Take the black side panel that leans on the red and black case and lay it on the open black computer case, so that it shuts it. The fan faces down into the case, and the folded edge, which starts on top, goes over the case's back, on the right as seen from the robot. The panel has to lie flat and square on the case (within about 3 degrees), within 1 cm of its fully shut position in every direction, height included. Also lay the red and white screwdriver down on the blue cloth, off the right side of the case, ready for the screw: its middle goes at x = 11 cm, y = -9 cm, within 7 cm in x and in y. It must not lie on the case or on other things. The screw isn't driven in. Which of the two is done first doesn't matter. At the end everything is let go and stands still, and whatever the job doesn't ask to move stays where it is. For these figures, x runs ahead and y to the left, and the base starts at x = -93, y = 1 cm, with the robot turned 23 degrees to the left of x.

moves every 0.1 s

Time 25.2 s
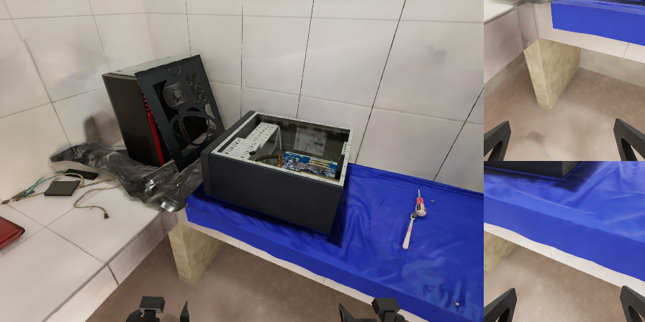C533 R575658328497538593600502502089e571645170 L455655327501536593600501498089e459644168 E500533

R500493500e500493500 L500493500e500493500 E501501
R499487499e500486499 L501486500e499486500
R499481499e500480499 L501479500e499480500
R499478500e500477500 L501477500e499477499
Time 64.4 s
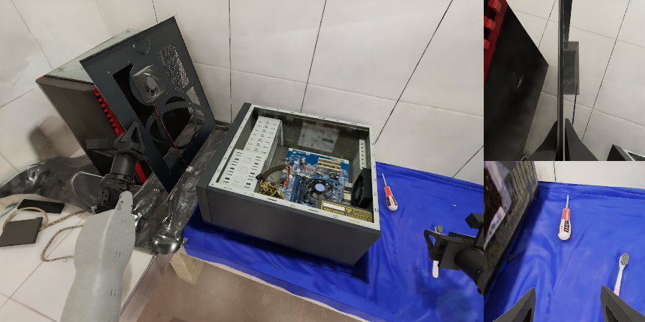C547 R627643323511551585599502486054e662578183 L429603389513455588591471471005e434652235 E514546

R484494484502495500493 L518450473513499511496
R485495485502495500500 L517455474512499512496
R483495483502494500493 L519455473513499513496
R481494482502494499493 L520454472513499515496
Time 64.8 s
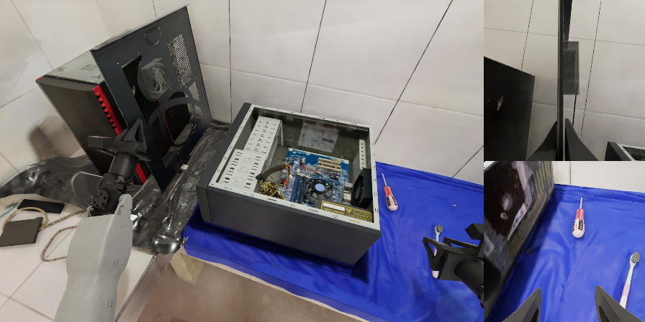C547 R620641318505548588600502494044e663572181 L436595382522452585595490470005e431651231 E514546

R485495485501495499500 L516458475512499511496
R484495485501495500494 L517458475513499511496
R483494483503494500493 L520457473513499514496
R485495485502495500500 L517461477512499511496
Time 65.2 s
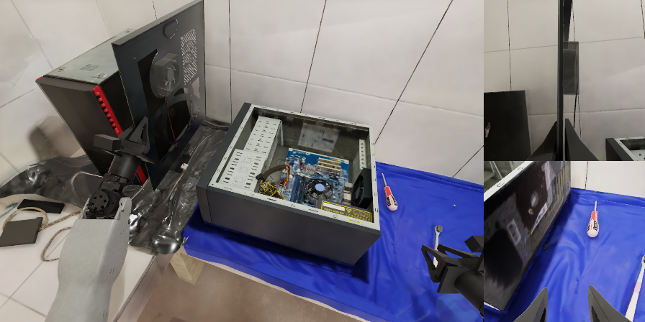C547 R613639312498545589600502501034e664566179 L444588375531451582595510470005e427650227 E514546

R485496484501495500493 L519461476512499511496
R482493483502494500493 L522461475513499513496
R485495485501495500500 L517465478511500510496
R485495484501495500494 L520464477512500511496
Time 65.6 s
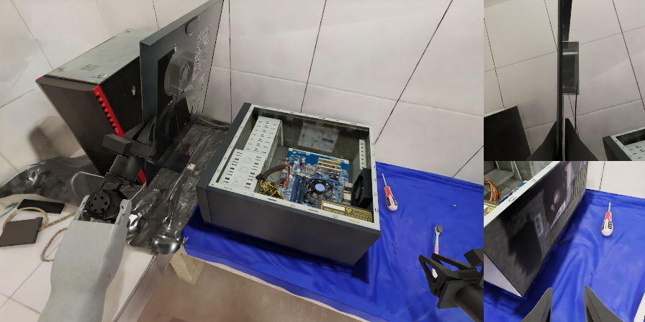C547 R607637306492543590600502508026e664561178 L452583369540453579591529471005e423649225 E514546

R482493483503495500494 L524463476513498514496
R485495485502496500500 L518466479512499509496
R485496485501495500493 L520466479512500509496
R483494483502494500493 L523467478513498513496
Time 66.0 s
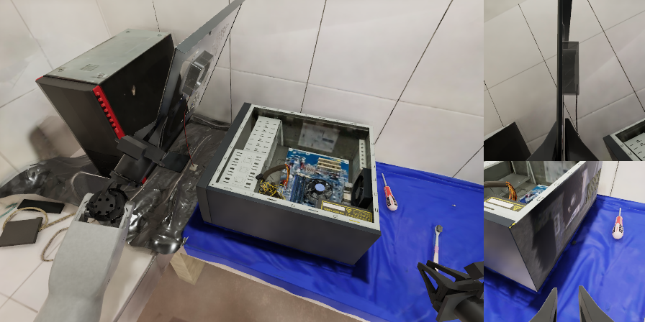C547 R601635301487539591599501514016e665557177 L461580364548456576584548475005e420648224 E514546

R486495486501495500500 L517469481511499509496
R485495485501495500495 L519467479512500508496
R482493483503494500494 L524467477513499512496
R485495485502496500500 L518469481512499509496
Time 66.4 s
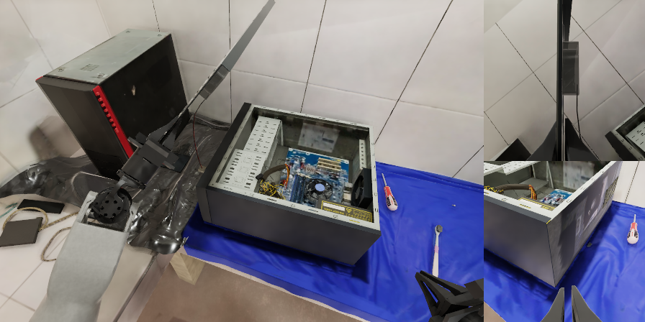C547 R594632295479536591598501522006e665553177 L470577359556461573574564478005e416646224 E514546

R486496485501496500493 L520467479512500508496
R483493484502495500494 L524467479513498511496
R486495486502495500500 L519468481511499509496
R494498493 L521467479512500508496
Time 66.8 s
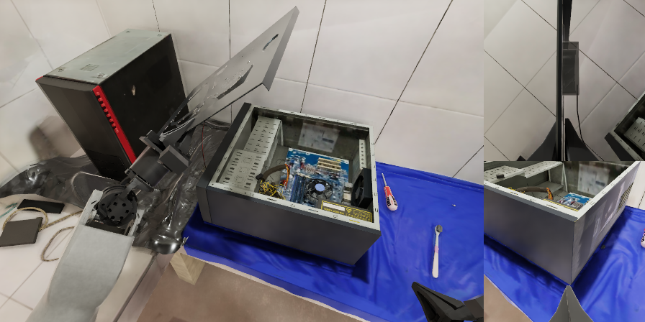C547 R588630290474533591596500528000e665550176 L479575354562467571561577482005e412645225 E514546

L525467479513499510496
L524468481512499508496
L526466479512500507496
L528467479513499508496
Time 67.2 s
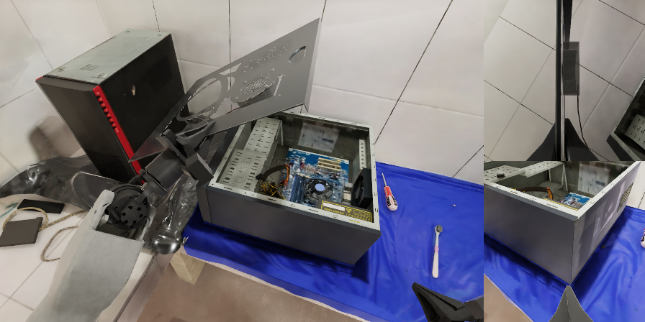C547 R588631290474534591596500528000e665550176 L489574349566473570550586486005e410644228 E514546

L529468479513499509496
L531468479512500507496
L531468480512499506496
L531469480513499506496
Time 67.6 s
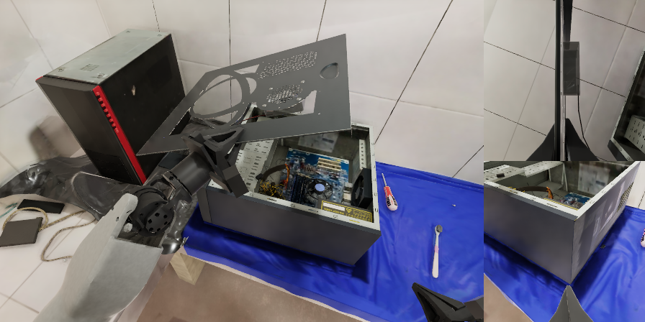C547 R588631290474534591596500528000e665550176 L505573343570482569533594491005e409643235 E514546

L518469485512500502496
L518469486511500501496
L523471486511498503495
L532472482511499505495
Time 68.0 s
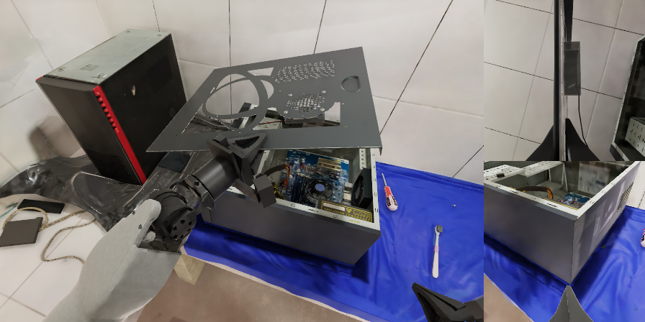C547 R588631290474534590596500528000e665550176 L513574340572486569524597494006e410643240 E514546

L521468485511500501495
L518466487513499500495
L520469488513497501495
L529471484512499503495
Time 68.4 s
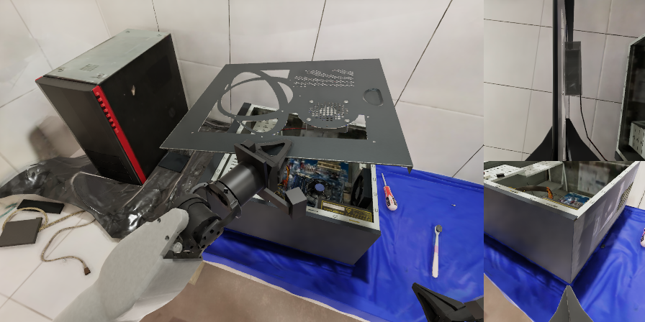C547 R588631290474534590596500528000e665550176 L526575334573492567512599498006e413643249 E514546

L520470486510500500495
L517472489512499499495
L517479491513497500495
L524486489512498502495
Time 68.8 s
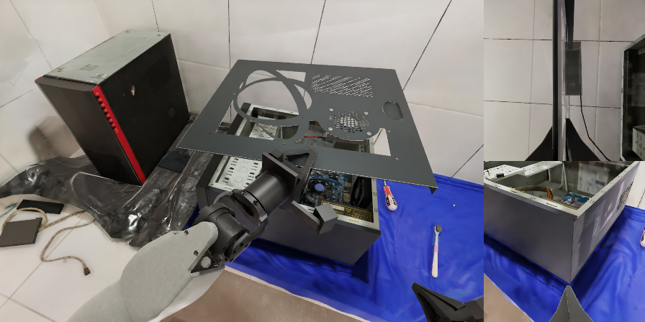C547 R588631290474534590596500528000e665550176 L536577330574496567503600503006e417644253 E514546

L520497489509500500495
L511502494509499497495
L504503498510498497495
L500508498508498497495
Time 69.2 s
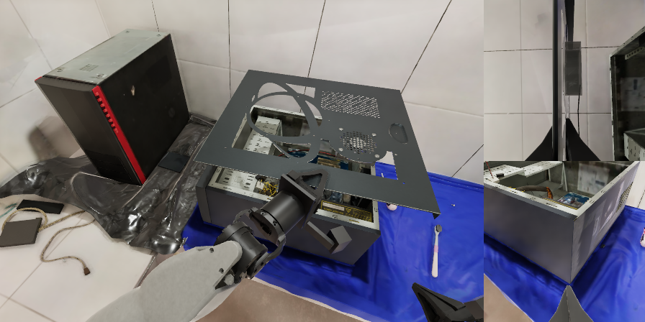C547 R588631290474534590596500528000e665550176 L543589328575498567499600504006e418645249 E514546

L498511498507499496495
L496510498508499495495
L496511499508499495495
L497509499508499495495
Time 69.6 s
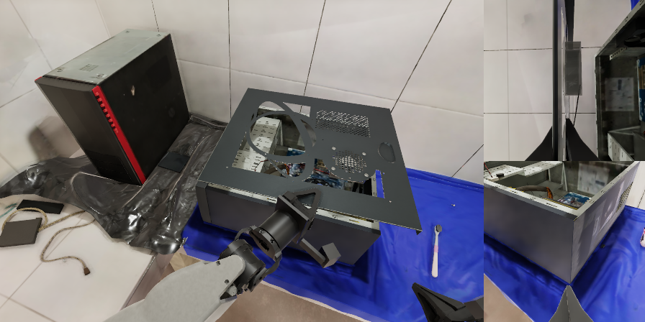C547 R588631290474534590596500528000e665550176 L542602327574498567499600504006e414645242 E514546

L497506498509500496495e491496490
L497494499509500496495e494496497
L498488499509500495495
L497485501509499494495
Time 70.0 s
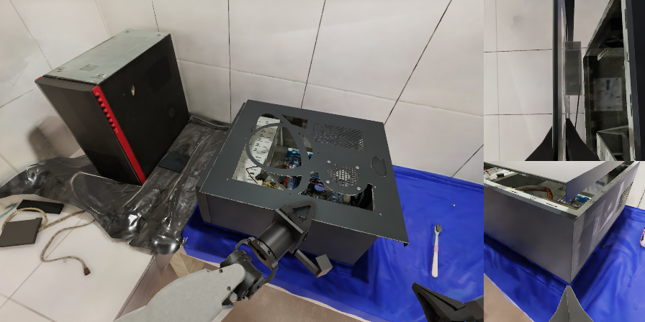C547 R588631290474534590596500528000e665550176 L542613327574499567498600504006e411644238 E514546

L498485501509499494495
L499485500508499495495
L499483499508500495495
L498479500509500495495
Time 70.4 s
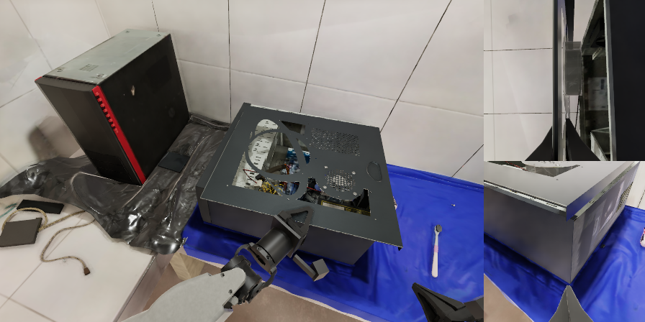C547 R588631290474534590596500528000e665550176 L542619327574499567498600503006e410644236 E514546

L499476500509500495495
L499477500509499495495
L499478500509499494495
L499478500508500494495
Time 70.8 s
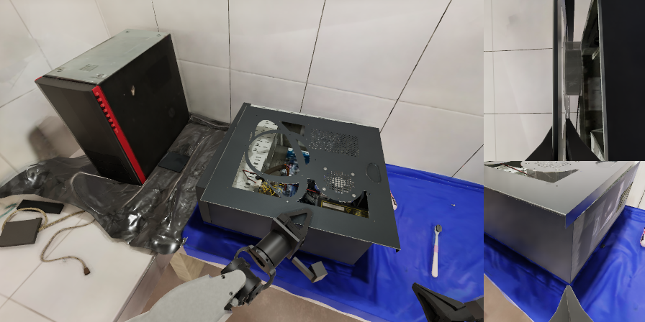C547 R588631290474534590596500528000e665550176 L542621327574498567498600505006e410644235 E514546

L499476500507500495495
L499474500507500495495
L499472500508500495495
L499472500508500495495
L499472500508500495495
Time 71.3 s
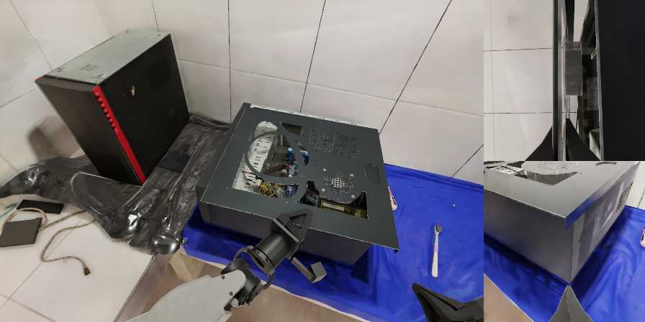C547 R588631290474534590596500528000e665550176 L542622327574498567498600505006e410644235 E514546

L499472500508500495495
L499472500508500495495
L500476500506500496495
L499483502504499497495
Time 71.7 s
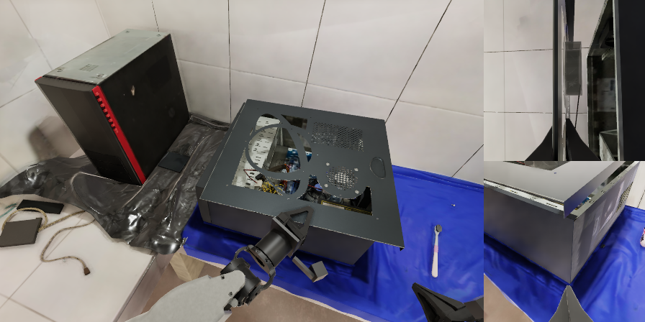C547 R588631290474534590596500528000e665550176 L542617326574493566502600509006e410644235 E514546

L500490502
L500494502
L500494501
L500494501
L500494501
L500494501
L500494501
L500494501
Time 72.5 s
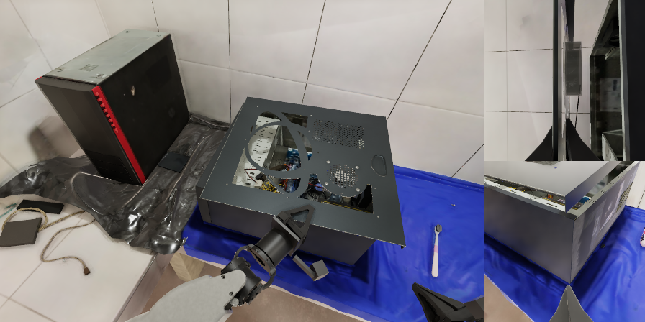C547 R588631290474534590596500528000e665550176 L542616326574491567503599511006e410644235 E514546

L500495501
L500496501
L500497501
L499497501
L499497500
L499497501
L499497501
L499497500
L500497500
L500498500
L499497501
L500503500499500500495
L501510500
L502515500498500501495
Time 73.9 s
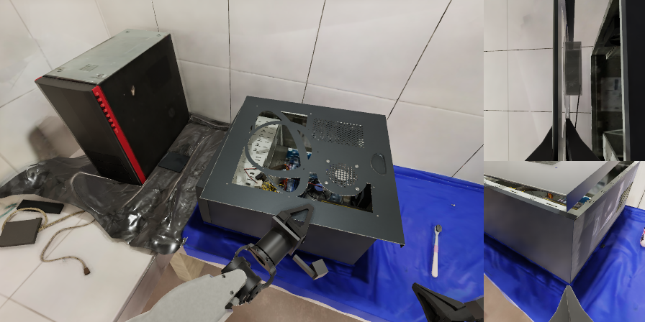C547 R588631290474534590596500528000e665550176 L542617327574490567503599511006e411644235 E514546

L502518499497501502495
L503519497496501502495
L502518498496500501495
L502517497
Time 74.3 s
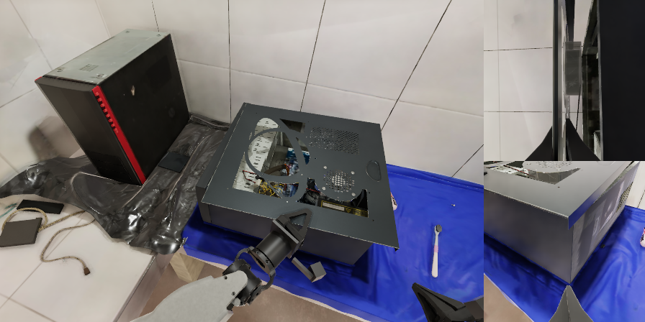C547 R588631290474534590596500528000e665550176 L542623328574493567501600509006e411644234 E514546

L502518496
L500518497
L499515498
L499508499
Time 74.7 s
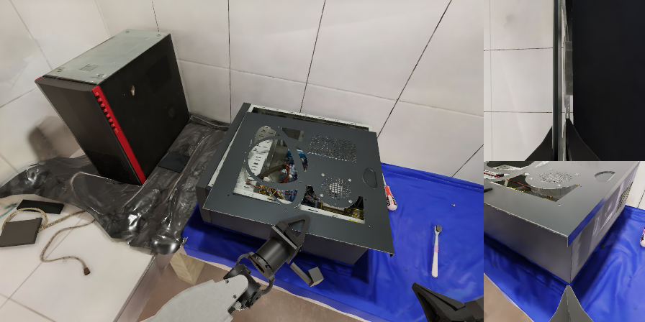C547 R588631290474534590596500528000e665550176 L542629327574495567501600507006e411644232 E514546

L499506499498500501495
L498505499497500501495
L498506499497500501495
L499508498496500501495
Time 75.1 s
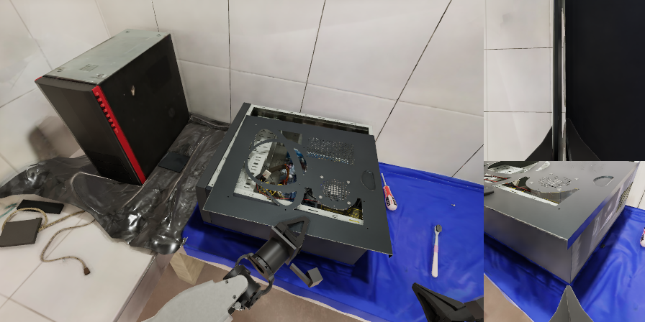C547 R588631290474534590596500528000e665550176 L542630327574496567500600505006e411644232 E514546

L499510499495499501495
L499512499493499501495
L499511498494500501495
L499511498495500502495
